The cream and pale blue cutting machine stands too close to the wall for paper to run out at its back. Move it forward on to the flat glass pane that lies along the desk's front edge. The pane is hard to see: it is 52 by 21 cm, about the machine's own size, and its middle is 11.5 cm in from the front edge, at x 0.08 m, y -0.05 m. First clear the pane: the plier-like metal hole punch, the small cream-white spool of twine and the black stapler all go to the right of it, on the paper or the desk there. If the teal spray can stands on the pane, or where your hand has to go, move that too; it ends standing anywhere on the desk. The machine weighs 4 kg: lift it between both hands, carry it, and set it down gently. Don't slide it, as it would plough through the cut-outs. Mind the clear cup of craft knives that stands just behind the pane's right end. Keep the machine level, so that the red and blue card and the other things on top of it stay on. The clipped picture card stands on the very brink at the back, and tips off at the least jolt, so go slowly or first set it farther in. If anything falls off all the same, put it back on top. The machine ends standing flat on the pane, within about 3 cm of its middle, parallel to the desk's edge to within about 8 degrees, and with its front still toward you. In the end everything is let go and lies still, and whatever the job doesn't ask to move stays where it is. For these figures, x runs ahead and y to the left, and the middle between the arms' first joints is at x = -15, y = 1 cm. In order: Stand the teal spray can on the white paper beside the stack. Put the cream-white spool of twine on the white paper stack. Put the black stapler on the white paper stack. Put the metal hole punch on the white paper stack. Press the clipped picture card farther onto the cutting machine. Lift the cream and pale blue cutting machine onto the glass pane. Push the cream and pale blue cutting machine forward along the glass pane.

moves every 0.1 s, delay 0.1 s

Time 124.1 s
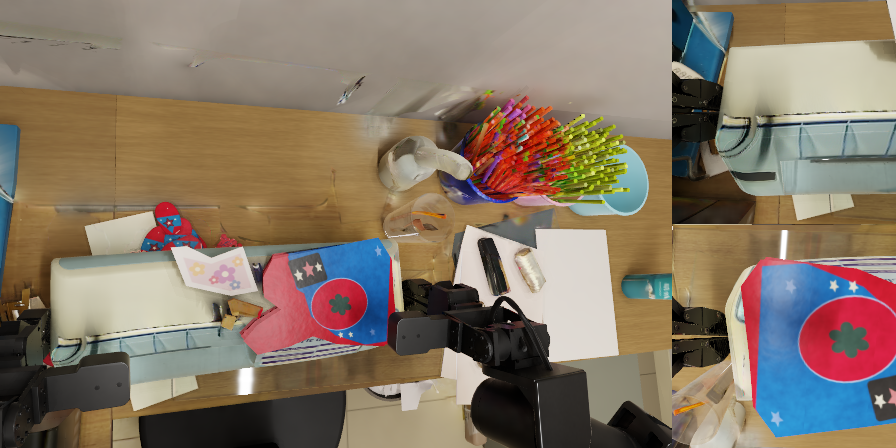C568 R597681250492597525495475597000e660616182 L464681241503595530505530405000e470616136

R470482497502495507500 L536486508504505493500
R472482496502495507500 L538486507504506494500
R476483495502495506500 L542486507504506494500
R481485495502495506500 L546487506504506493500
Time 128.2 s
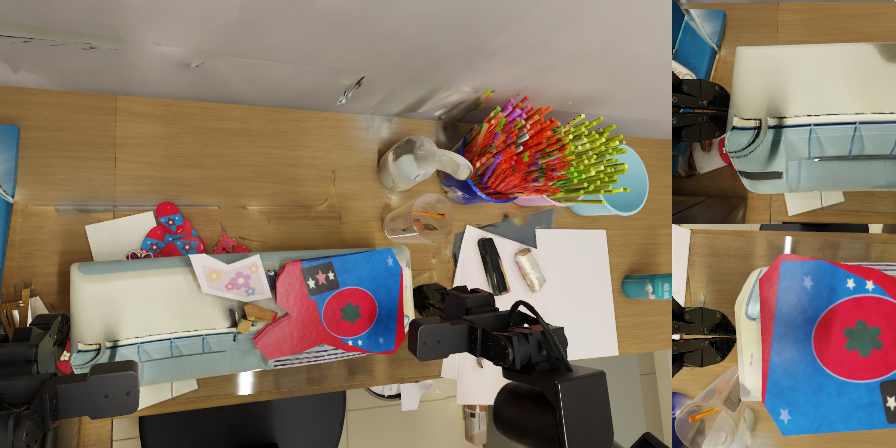C568 R604682248492597524493476597000e662615171 L468682239506595531505531405000e471616134

R494500499 L506500500500499501500
R493500499 L508501500
R495500500 L509501499
R496500500 L506501499
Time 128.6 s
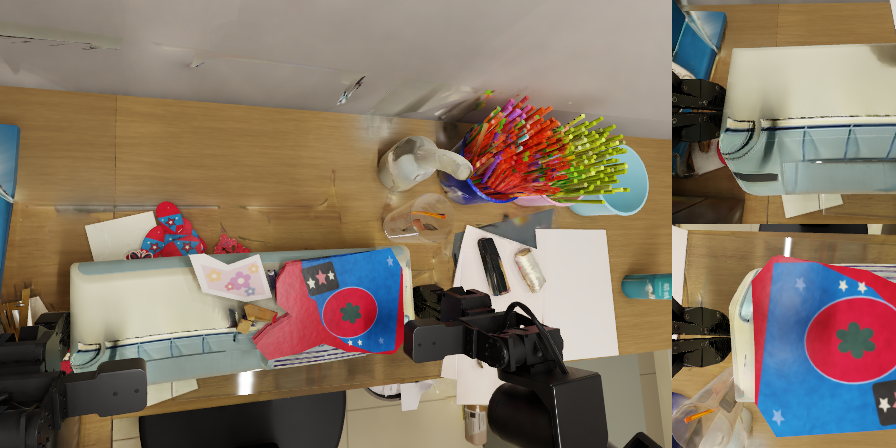C568 R603682247492597524493476597000e661616171 L469682240504595532505531405000e472616134

R496500500500500501500 L506501499499501499500
R495500499 L506501498e496498500
R494499499 L507501498
R490498499500499502500 L512501499500502498500
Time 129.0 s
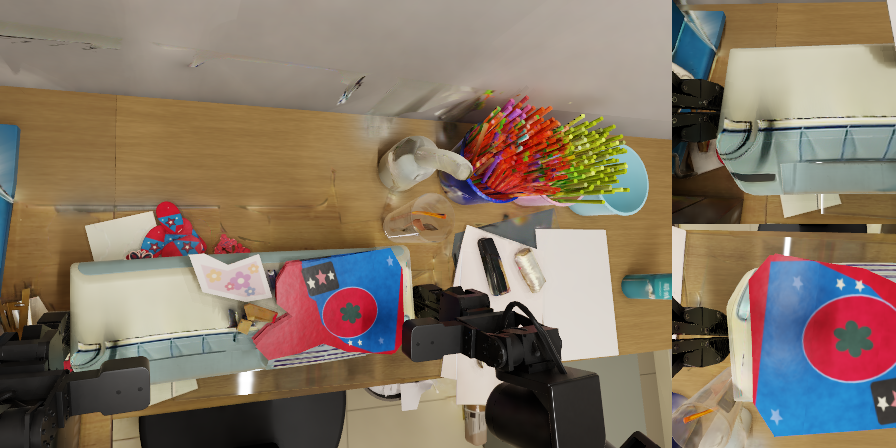C568 R602682248492597524493476597000e660616171 L469682240504595531505531405000e471616134

R485497498500498503500 L517500500500502497500
R481496499500498504500 L522499501500503496500
R476494499500498505500 L526498501501504495500
R473493499501497506500 L530498502502504494500
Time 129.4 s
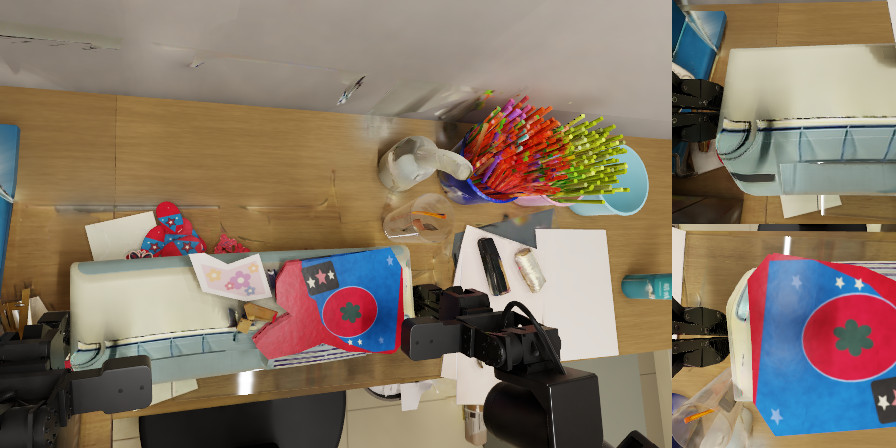C568 R602682248492597523494476597000e660617171 L469682240503595531506531405000e471616134

R469491499502496507500 L534497503502505494500
R467491499502495507500 L535496504502506493500e500501501
R466490500501495506500 L537495504502506493500e499500502
R466489500501495506500 L536495505502506493500
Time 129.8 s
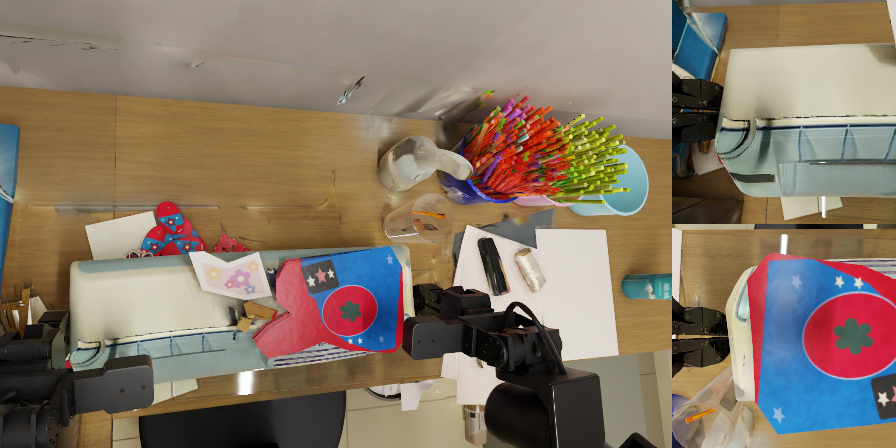C568 R602682248491597524496475597000e660617171 L469682241502595532506532405000e471616134

R466488501502495505500 L536494505502506493500
R466486500502495506500 L536492505502506493500
R466484498501495506500 L536489505502506493500
R467482498501495506500 L536487504502506493500
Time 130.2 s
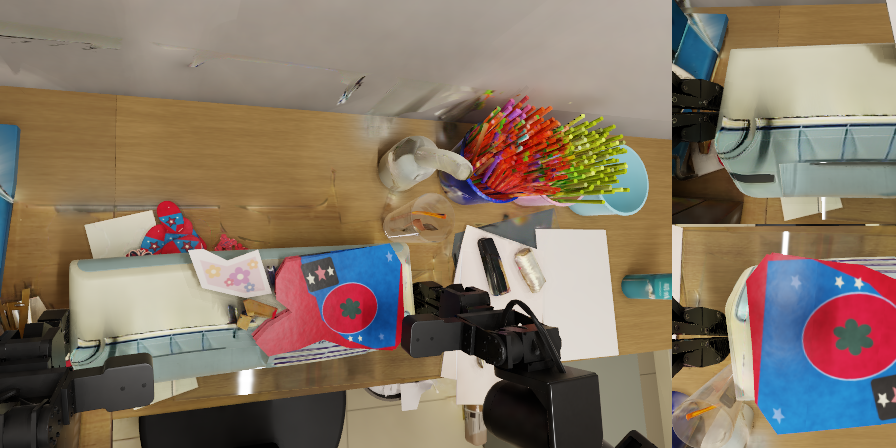C568 R602682249492597525496475597000e659617171 L469682241502595532506532405000e471616134

R467481498502495507500 L536486505503506493500
R470480499502495507500 L535485506503506493500
R472480498502495506500 L535484505503506493500
R480483496502495506500 L539486504503506493500
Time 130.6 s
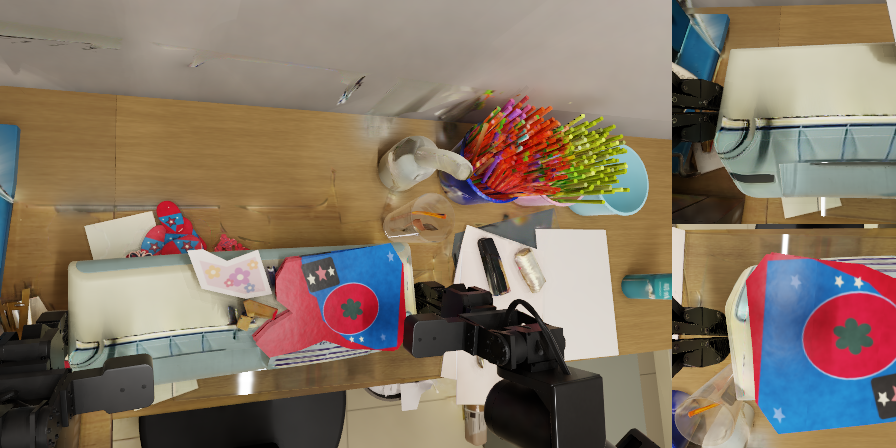C568 R602680249492597524496475597000e660617172 L469680240502595531506531405000e471616134

R487485495502495506500 L543488503503506493500
R495487493502496505500 L549490501503506493500
R500500500500500500500 L500500500500500500500
R500500500500500500500 L500500500
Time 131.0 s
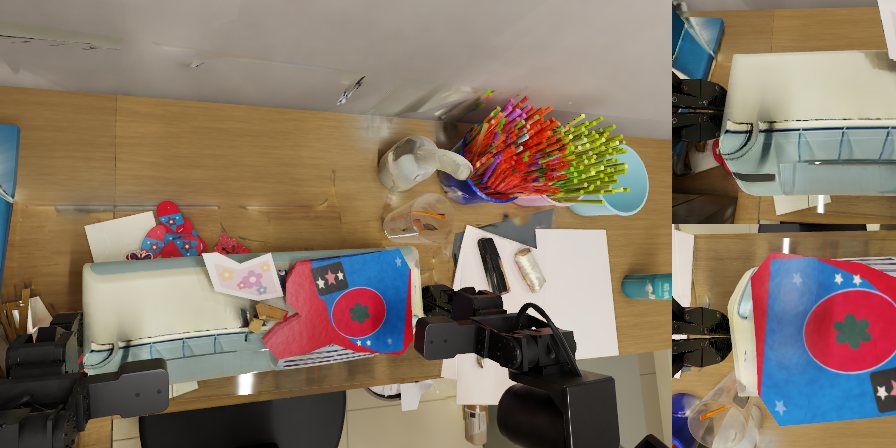C568 R607680247493597524497476597000e663614170 L473679240503595532506532405000e472616133

R488496502 L499499502
R490497502
R492498502e497502501 L498501499
R492497501 L500502498
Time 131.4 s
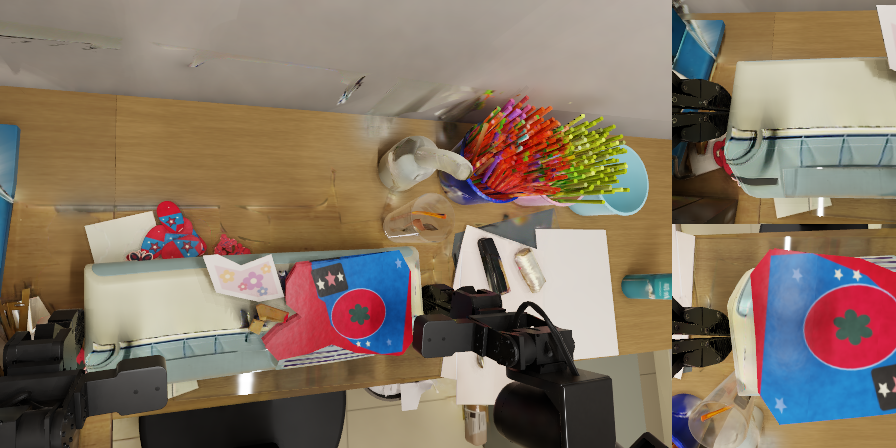C568 R606680248494597524497476597000e662615171 L473678241503594533506532406000e472616134

R492497501 L500502498
R492497501 L500502498
R492497501 L501502498
R492497501
R492497501
R492497501
R492497501
R492497501
R492497501
R494498501 L498500500
R496498501 L497500500
R499500501501497502500 L496502499500501499500
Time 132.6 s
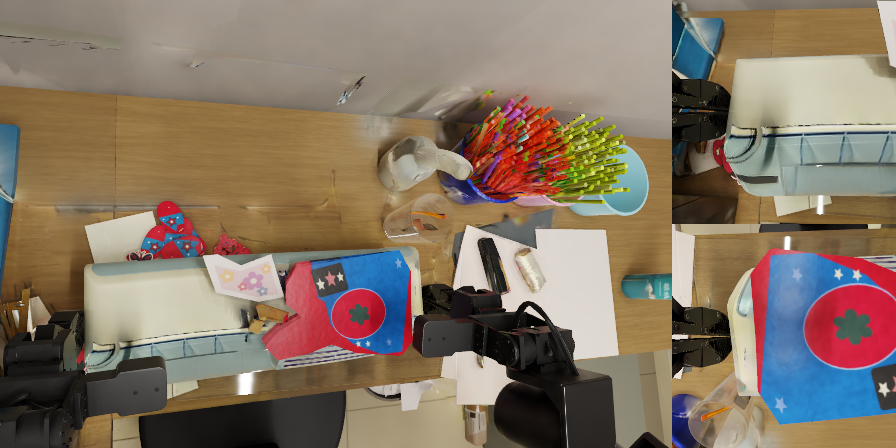C568 R606680248494597524498476597000e662614171 L473679240503595532506532405000e472616134

R501502500501496502500 L496504499
R501501500501497501500 L495503499
R502501499 L498503499
R502501500500498500500 L498505499500501499500
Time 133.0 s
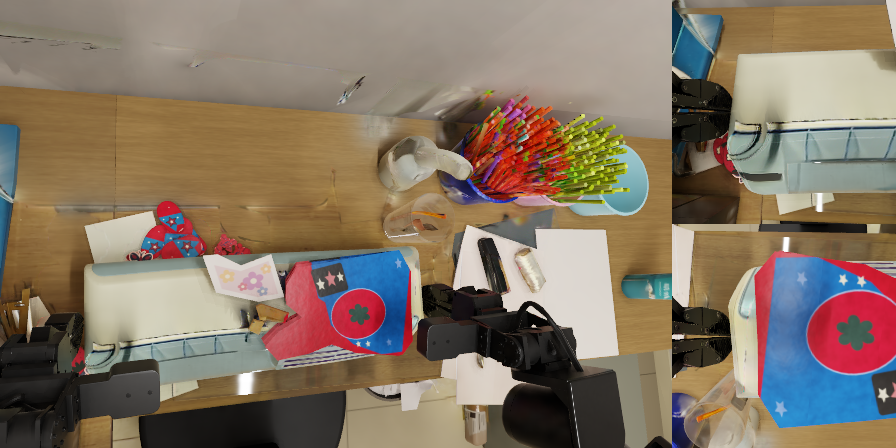C568 R607681248491597524494475597000e664613170 L472680240504595532505531405000e471615133

R502501500 L499506498
R502500502 L498503499
L499502500
L499503500500500499500
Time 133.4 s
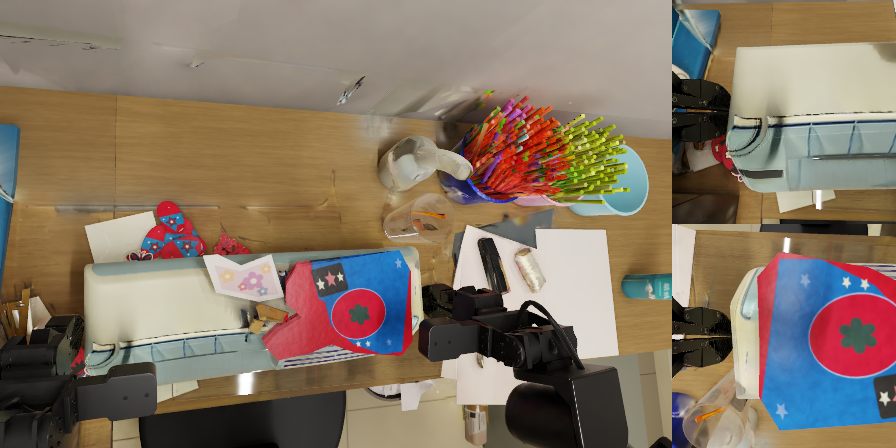C568 R607682248490597524493476597000e665612170 L472682239505595531505531405000e470615133

L499502500
hold
L499499502
L499499502
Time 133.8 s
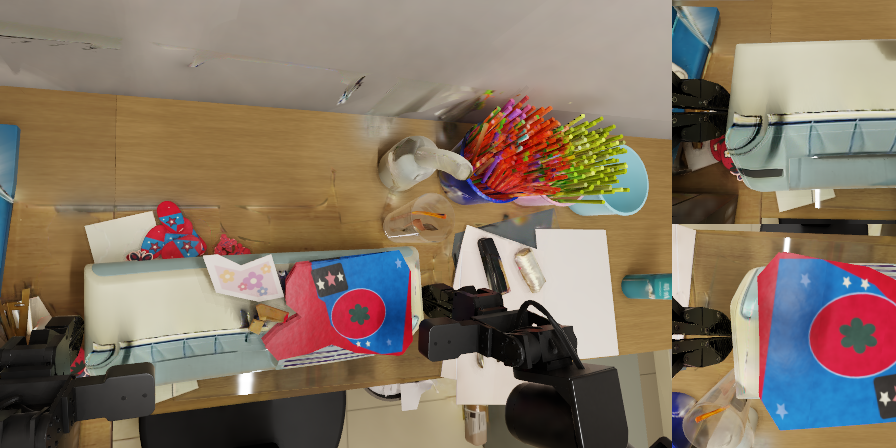C568 R607682248490597524493476597000e666611171 L472683239506595531505531405000e470615133

hold
R500500501501499501500e509493508
R505501500500500500500e522479523
R512501498499501498500e524476527
R509500499e514485516
R502500499
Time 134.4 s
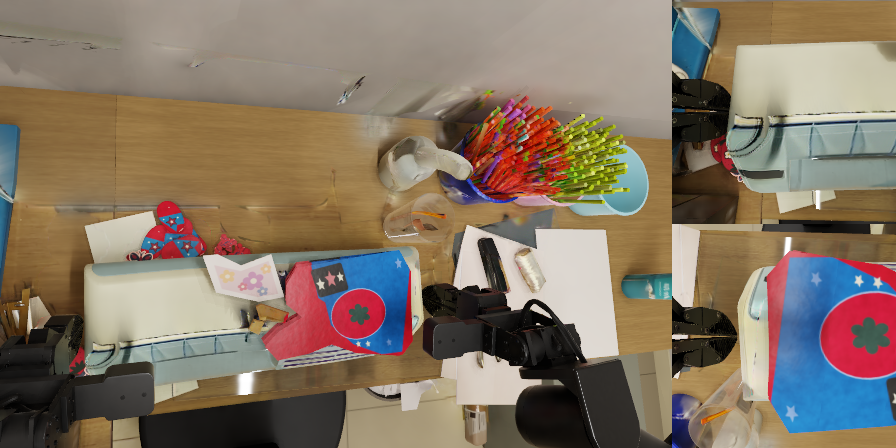C568 R610682248491597524493476597000e671606177 L472683239506595531505531405000e470615133

hold
hold
hold
R496500499 L502499501
R493500499 L504498502500500501500
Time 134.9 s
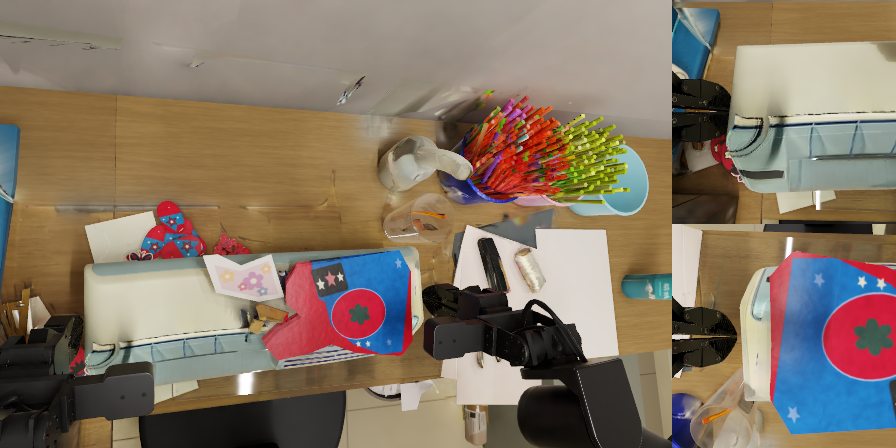C568 R610682248491597524493476597000e672605178 L472682239506595531505531405000e470615133

R490500499 L505498501
R491500499 L506499500
R495501499 L503500499
R497501499 L504500499
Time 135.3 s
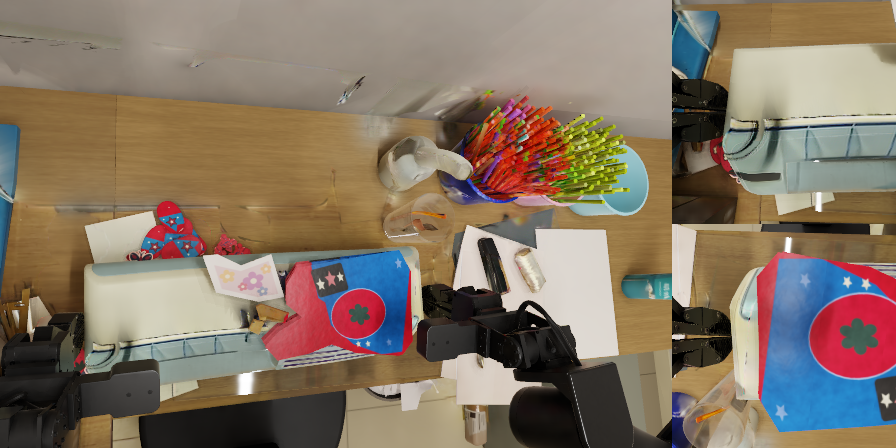C568 R607682248491597524493476597000e670607179 L472682240505595531504531405000e471615134

R497501499 L504500500
R496501498 L505500499
R496501498 L504500499
R495501498 L504500499
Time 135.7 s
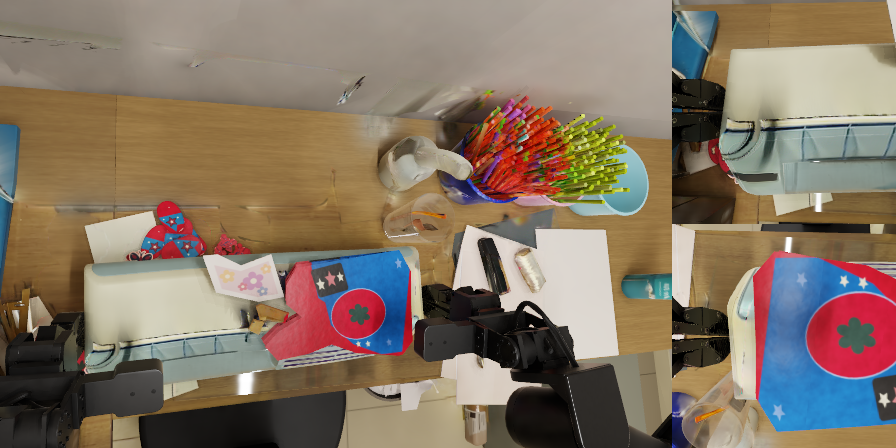C568 R606682248492597524493475597000e669608179 L473682240505595531504531405000e471616134

R494501498 L504500499
R494501498 L505500499
R493501497499499502500 L506500499
R493501497 L506500499
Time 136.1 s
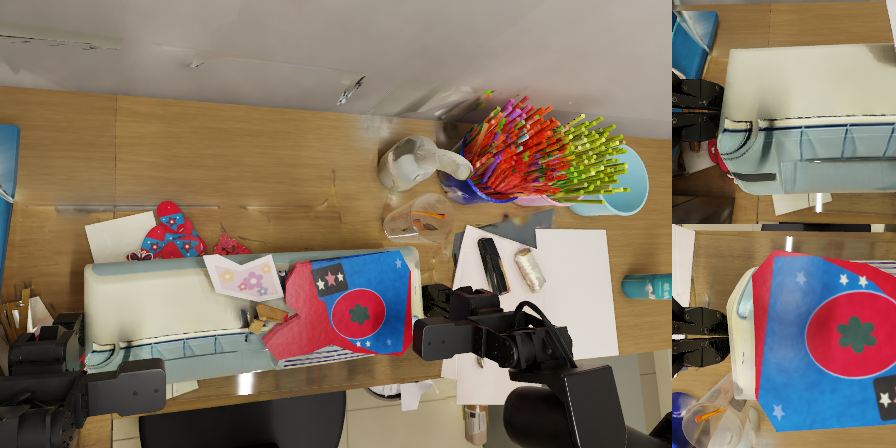C568 R606682248492597524494476597000e669608179 L474682240504595531505531405000e471616134

R493500497 L506500499
R493500497 L506500499
R493500497 L506500499
R493500497 L505500499
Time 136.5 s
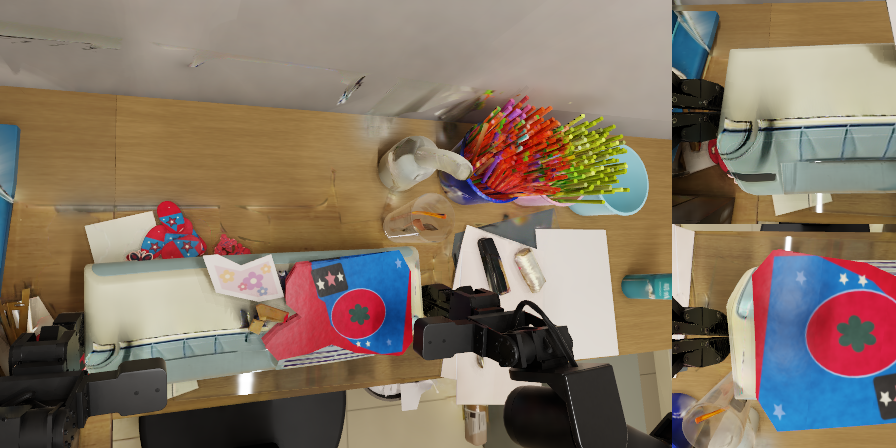C568 R606682248492597524494476597000e669608179 L474682240504595531505531405000e472616134

R493500497 L505500499
R493500497 L505500499
R493500497 L505500499
R493500497 L505500499
R493500497 L505500499
R493500497 L505500499
R493500497 L505500499
R493500497 L505500499
R487499498500498503500 L511500500500502497500
R482497498500497504500 L517499502501503496500
R476496498501497505500 L523498503501503496500
R470494498501496506500 L529497504502504495500
R466492499501496507500 L532496505502505494500
R462491499501495507500 L536494505502505493500
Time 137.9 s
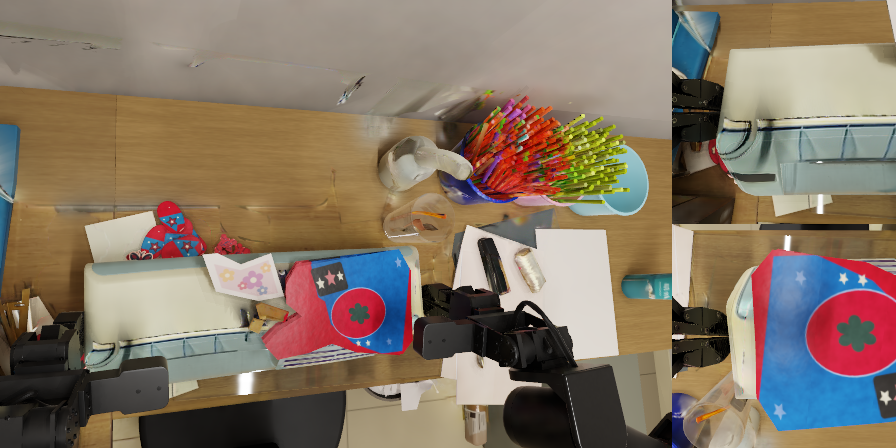C568 R606682248492597524495475597000e669608179 L474682240503595531505531405000e472616134

R462490500502494506500 L535494506503505493500
R462489501502494506500 L535493507503505493500e499501502
R462488502502494506500 L535492507503506493500e498500502
R462486502502494506500 L535490505503506493500
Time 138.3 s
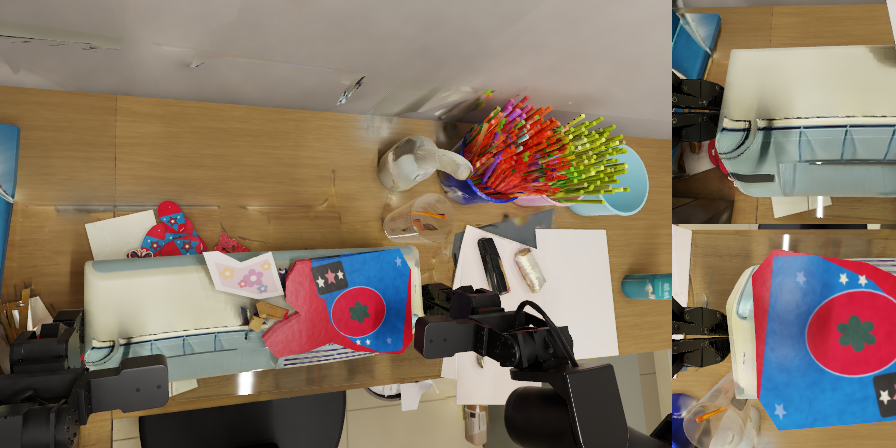C568 R606682248492597525496475597000e669608179 L473682241503595532506532405000e472616134

R462485499502494507500 L535490505503506493500
R463486497502494507500 L535489505502506493500
R463485496502494507500 L534488504502505493500
R462483496502494507500 L534487504503505493500
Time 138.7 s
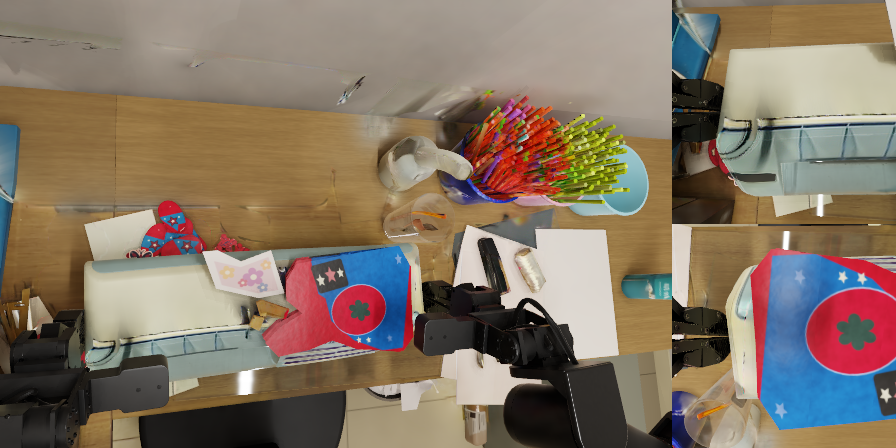C568 R606681249492596525496474597000e669609179 L474682240503595532505531405000e471616134

R464483495501494507500 L535487504503506493500
R465483495501494506500 L536486505503506493500
R467484495501495506500 L538485505504506494500
R469483496502495507500 L539485506504506494500
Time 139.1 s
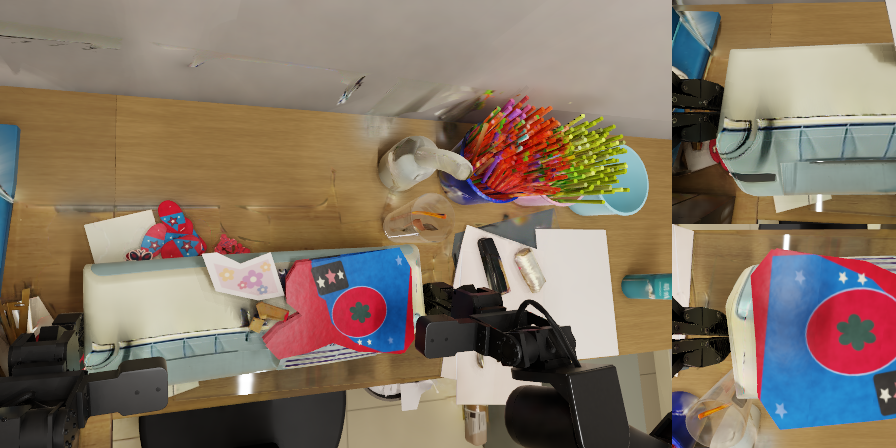C568 R606681248492597525496475597000e669608179 L474681239504595531506531405000e471615134

R470484495502494507500 L540487506504505494500
R472486495502494507500 L542487506504505494500
R475487495502494506500 L545488505504505494500
R476487495502494506500 L546487506504505494500
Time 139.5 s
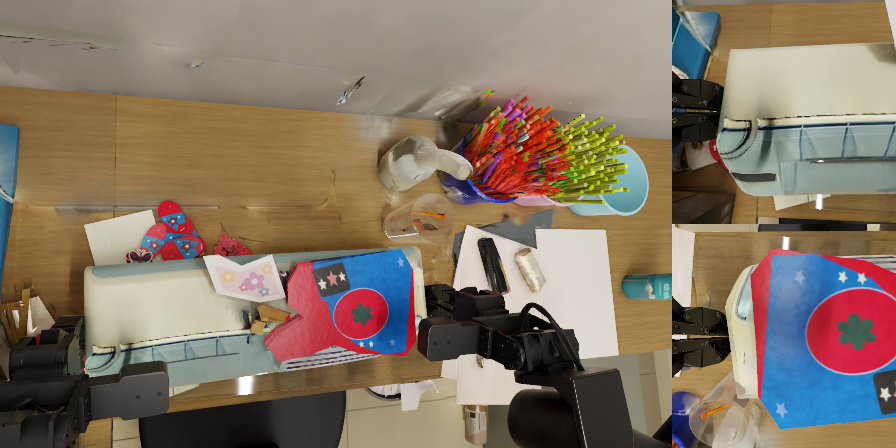C568 R607680248492596525496475597000e670607178 L474680239503595531505531405000e471615133

R477487496502494506500 L547488506503506493500e504503501
R476486496501494507500 L546489505503506493500e503502501
R475486496501494507500 L545489504503506493500
R475486497502494507500 L544489504503506494500
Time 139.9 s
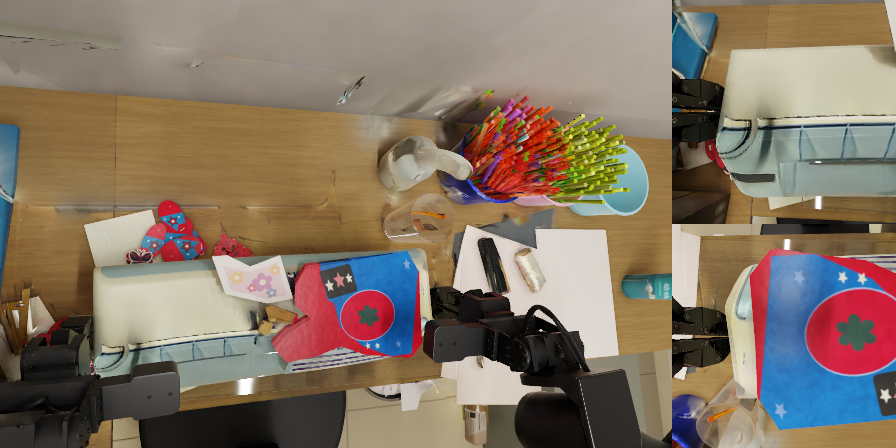C568 R610680247492597524497475597000e671606177 L477680239504595531506531405000e471615133

R474486496502494507500 L544489505504506494500
R475487495502494506500 L544489504503505493500
R475487496502493507500 L544489504503505493500
R475487496502493507500 L544489504503506494500
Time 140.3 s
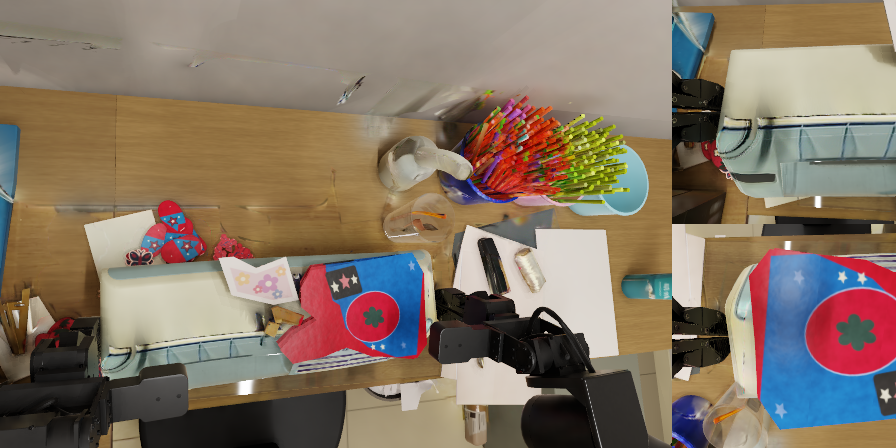C568 R612680246492597524497475597000e673604176 L479680238504595531505531405000e472615132

R475486497502494506500 L544489504503506494500
R474486496502494507500 L543489503503505493500
R474486495502494507500 L543489503503505493500e503501500
R475487495502494507500 L544489503503505493500e502501500
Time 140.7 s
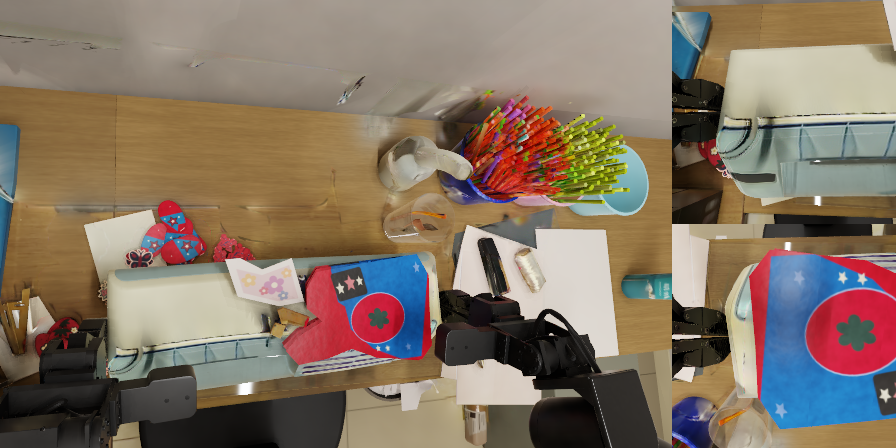C568 R614680245493597525497475597000e675602175 L481680238504595531505531405000e473615132

R474487496502493507500 L543488504504506494500
R473486496502493507500 L542488504504506494500
R473486496502493507500 L542489503503505494500
R473486496502493507500 L542489503503505493500
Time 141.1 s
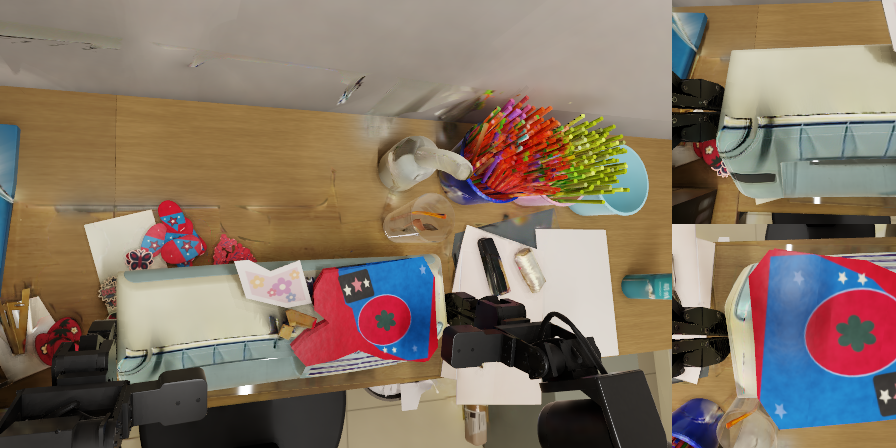C568 R617680244493597525497475597000e676599174 L484680237504595532504532405000e472615131

R473487496502493507500 L542489503503505493500
R472487497502493507500 L541489503503505493500
R472486496502493507500 L540489502503505493500e502502501
R471486496502493507500 L540489502503505493500e502502502
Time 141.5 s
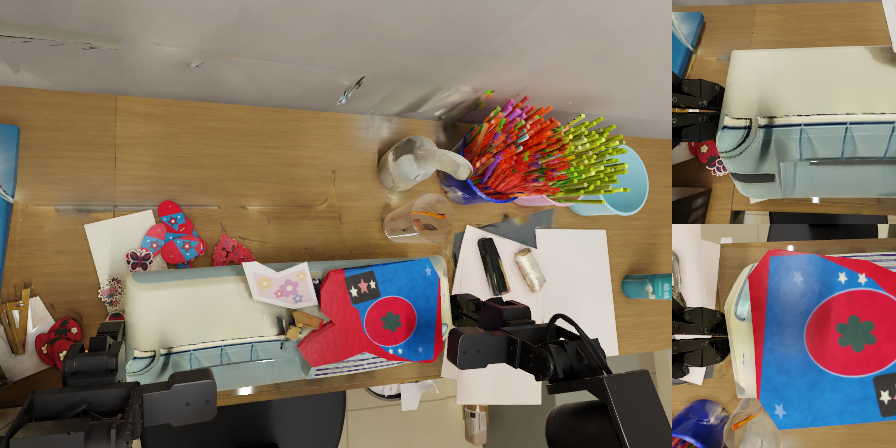C568 R619680244494597525497475597000e678597173 L486680237504595532505532405000e474615131

R472487496502493508500 L541489503503506494500
R471487496502493508500 L540489503503506494500
R472486496502493507500 L541489503502505493500
R471486496502493507500 L540488503502505493500
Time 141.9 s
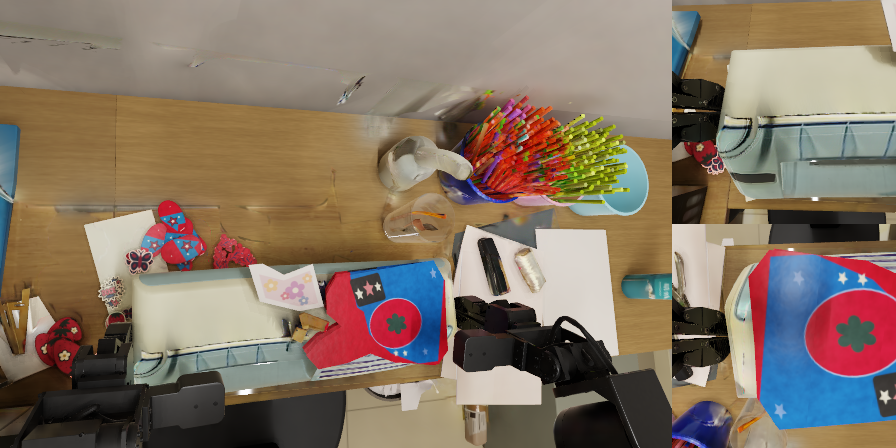C568 R621681243494597525498475597000e679594172 L489680236504595532504532405000e473615131

R471486496502493508500 L540488503503505494500
R471487496502493508500 L539488503503505494500
R471486496502493507500 L540488502503505493500e503502501
R470487496502493507500 L539489502503505493500e502501501
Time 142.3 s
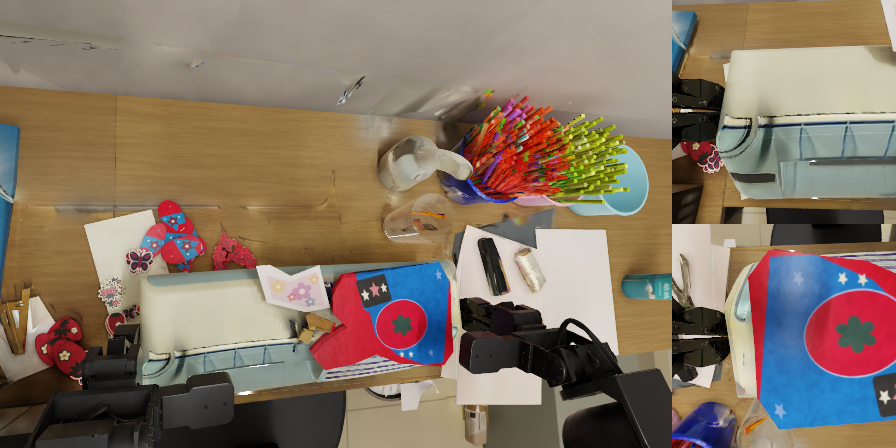C568 R624680242494597525498475597000e681591171 L491680236504595532504531405000e474615131

R470486496502493508500 L538489502503505493500
R470487496502493508500 L539489502503505494500
R470487496502493508500 L538489502503505494500
R470487496502493508500 L538488502502505493500
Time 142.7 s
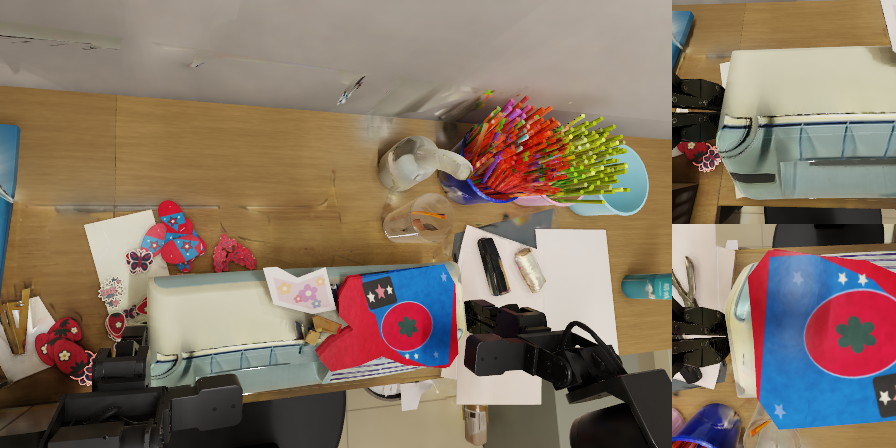C568 R626681241494597525498475597000e682588171 L493680235504595532504532405000e474615131

R470486496502492507500 L538488501502505493500
R470486496501492507500 L538488502503504493500
R469487497501493508500e500498494 L537489502503504493500e502502502
R469487497502493508500e500498493 L536489502503505494500e500502502
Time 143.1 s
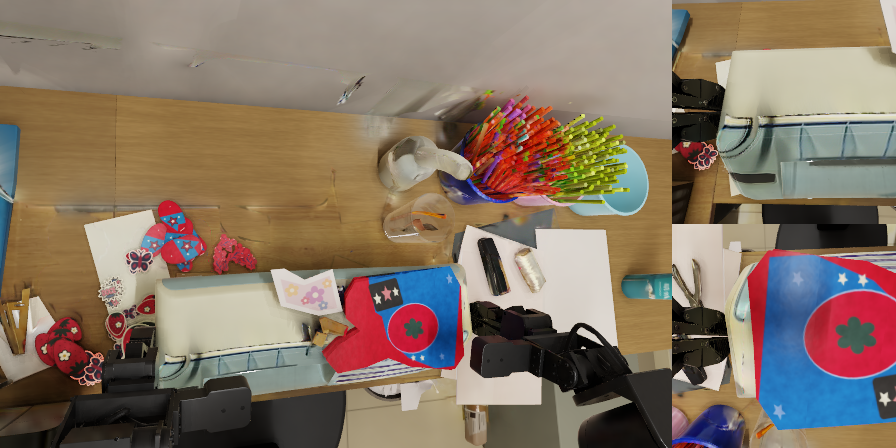C568 R629680240495597525498475597000e683586170 L496680234505595532504532405000e476616130

R469488496502493508500 L537489502503505494500
R470489495502493508500 L538488502503505493500
R470489496502493508500 L538489502502505493500
R471490496501493507500 L538490501502505493500
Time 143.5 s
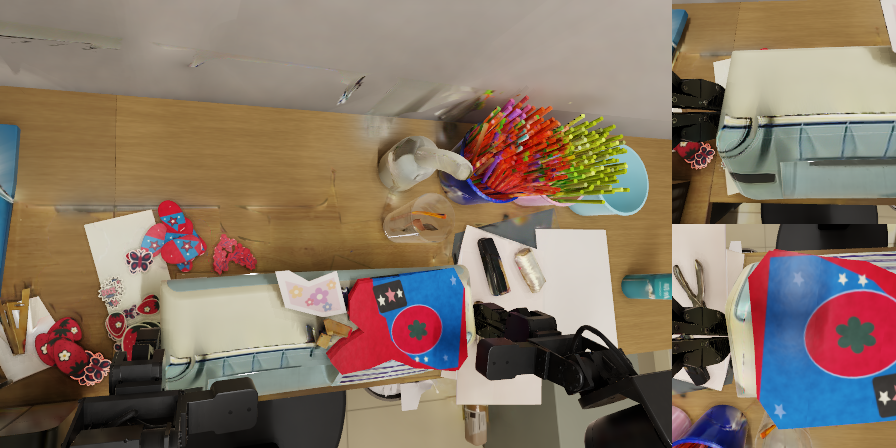C568 R631680239494597525498475597000e684584168 L498680234505595532504532405000e475615131

R470490496501493507500 L538490502502504493500
R470491497501492508500 L538491502503504493500
R470492497501493508500 L539492502503505494500e503503503
R471493498502493507500 L539493501502505494500e502504504
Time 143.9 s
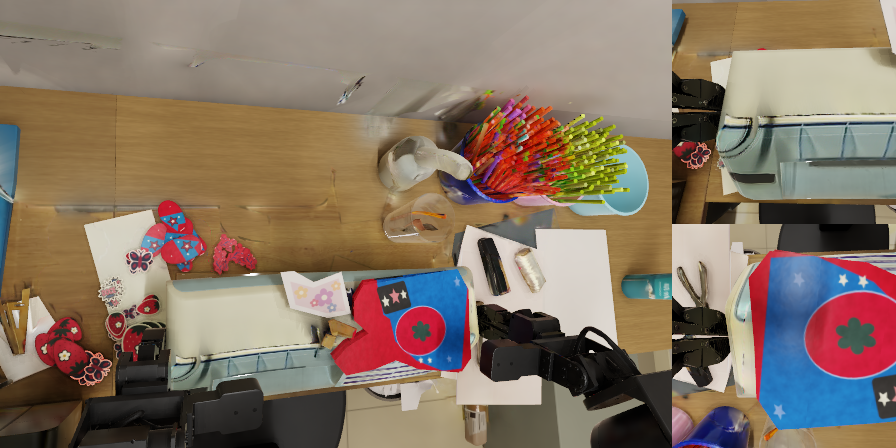C568 R632680239494597525498475597000e684582168 L499680234505594533504532406000e476616131

R470493498502493507500 L539493501501505493500
R470494498501494507500 L539494501501505493500
R475496496500495506500 L533497498501504494500
R480499495500495505500 L529498497500504495500
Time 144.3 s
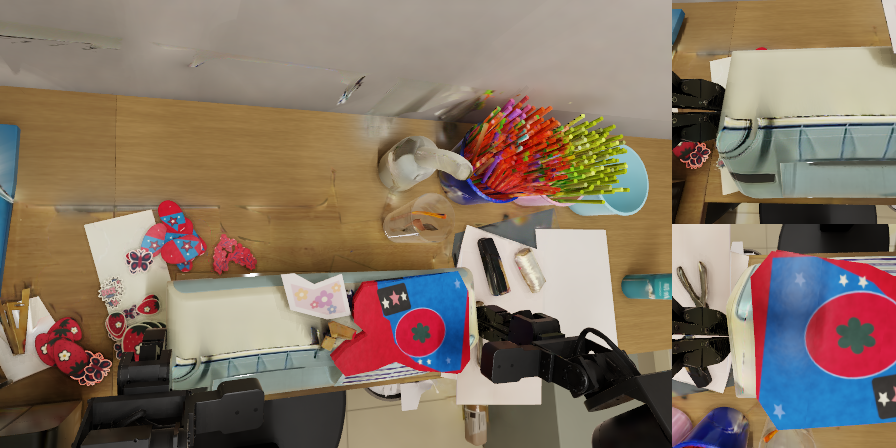C568 R632681238494597525497475597000e684582167 L499681234504594533504532405000e474615131

R481498496500495505500 L527498497499504495500
R500500500500500500500 L500500500500500500500
L500500500500500500500
L506497502
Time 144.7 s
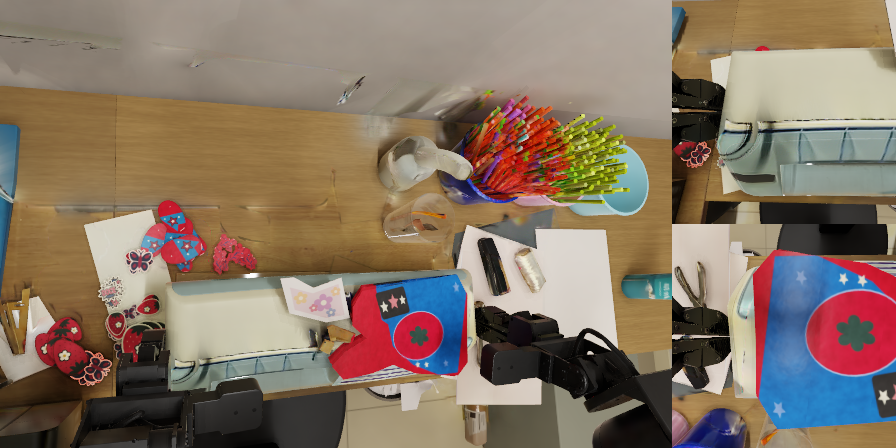C568 R632681238493597525496475597000e684581167 L499681233504595532504532405000e474615131

L506497502
R498500499 L506498502
L506498502
L506498502
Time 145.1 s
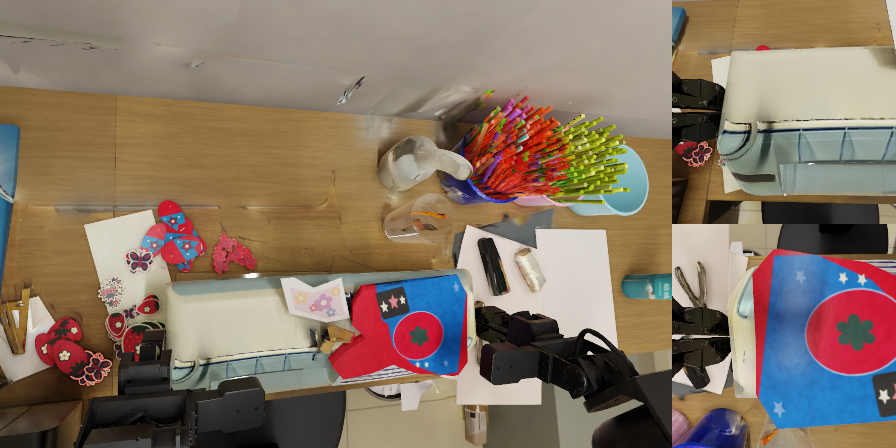C568 R632681238493597525496475597000e684581167 L499681233503595531503531405000e474616132

L506498502
R500500500 L504498502
R502500500 L502498502
R507498503500499501514 L497496504501501499514
R512497505500499500507 L492495506501501499507
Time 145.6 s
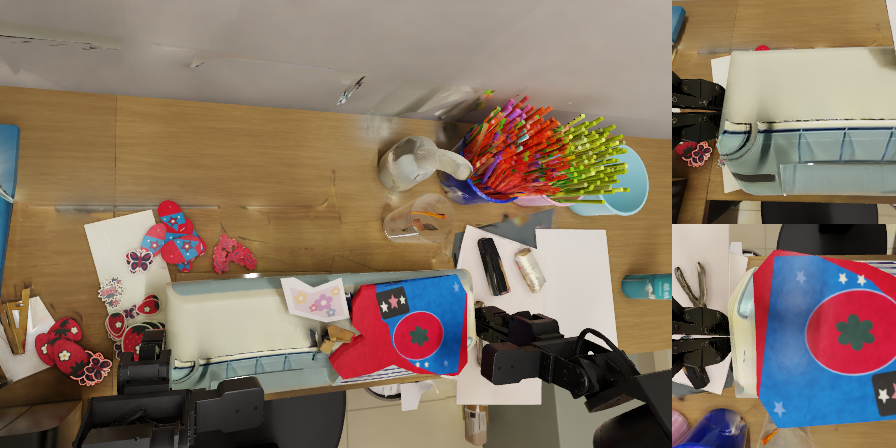C568 R632681238492597524496476597001e685581167 L499681233504595531504531405001e474616132

R519493512501500499525 L485490513501500500524
R521492515500501499520 L480489516501499501520
R518494513500501499515 L483491514501500501516
R513495511501501499530 L487493511501500501531
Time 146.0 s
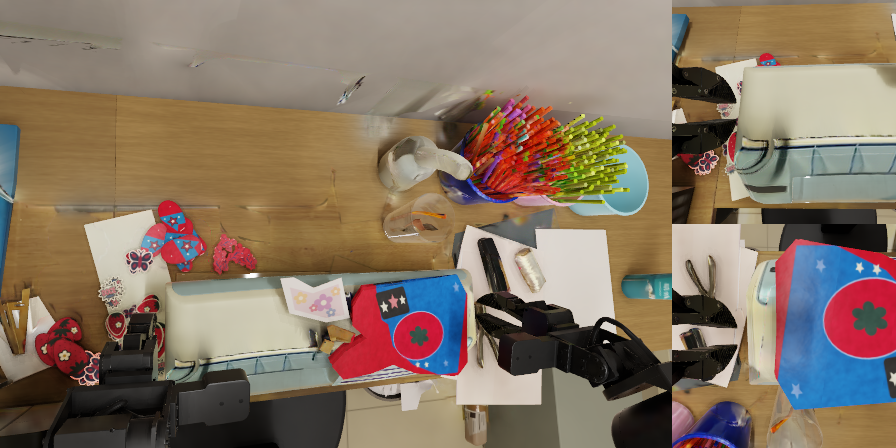C568 R637678242491597524495475597023e685578166 L495678237506595532503532405023e471616134

R511495509500501499527 L489493511500499501527
R510495509500501499520 L490494510500499501520
R509496509500501499507 L490495509501500501507
R508497508 L491497506
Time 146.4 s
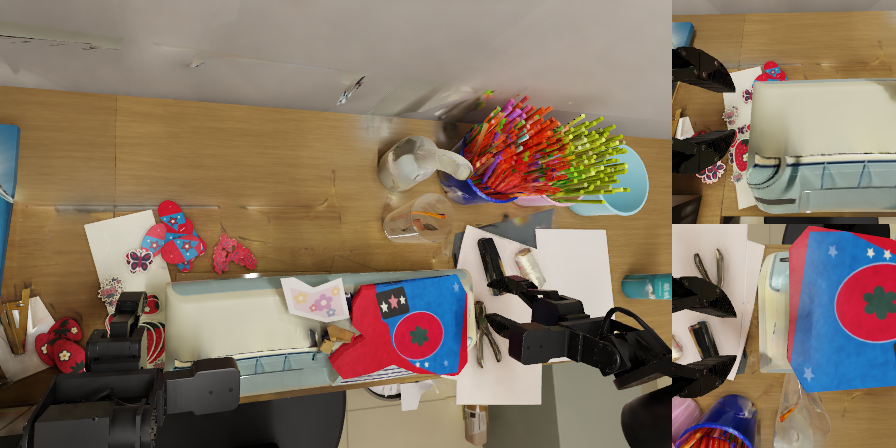C568 R639676245491597524496475597050e686577166 L492675241506595532503532405050e469617138

R507497507 L492498505
R507497506501500499510 L493498505500499501510
R507497506501500499510 L492497505500499501510
R508498505500501499508 L492497506500499501507
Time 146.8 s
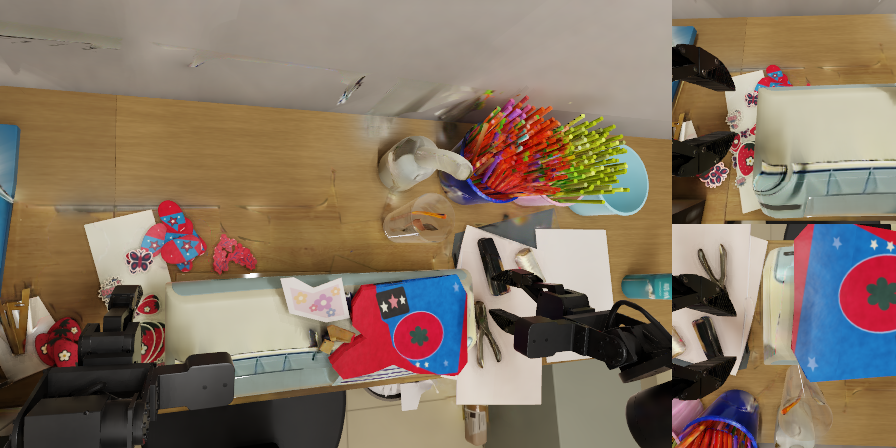C568 R640675248491597525495475597055e686577167 L491674243506594532503532405055e468617139

R507499504 L493498504
R505500503 L495499502
R504500502 L496500500
R503501501 L496500500
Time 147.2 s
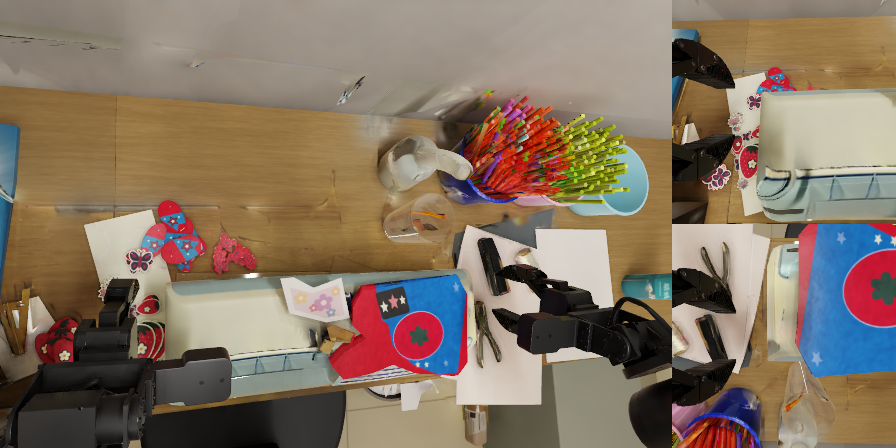C568 R641674249492597525495475597060e686577167 L490674244506595532503532405060e467617140

R503501501 L496500500
R504501501 L497500500
R503500501 L498500500
R502500500
hold
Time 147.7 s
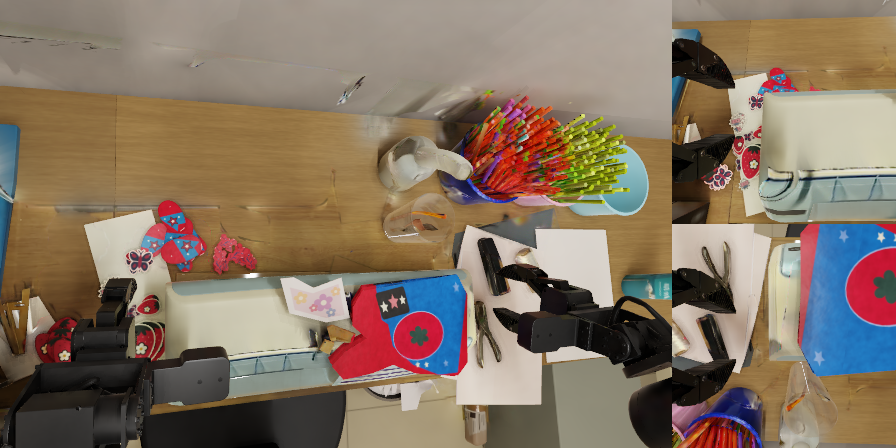C568 R642674249492597525496475597060e686577167 L489673244505595532503532405060e467617140

hold
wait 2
L500501506499500501495
L500502511498500501495
L503502525498500500479
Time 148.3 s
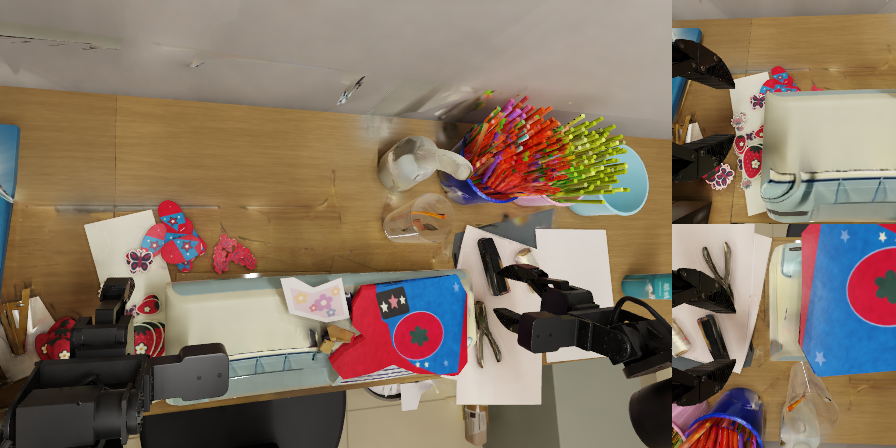C568 R642674249492597525496475597060e686577167 L488674245504595531503531405058e467618143

L503503534497500501481
L503501527498500501486
L504501528498500500473
L504504532496500500477
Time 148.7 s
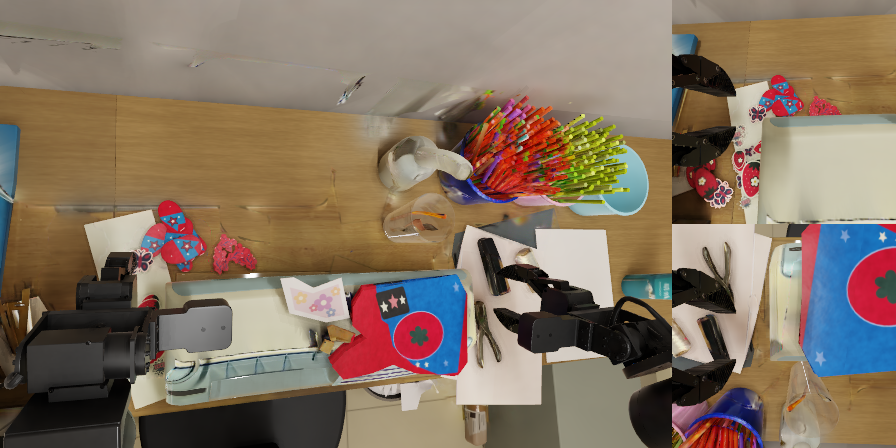C568 R642674249492597525496475597060e686577167 L488675255502596526503526404036e468624156

L504502538497500501483
L505506537497500501485
L506511536497500501489e503501544
L506512531497500501493e501499539
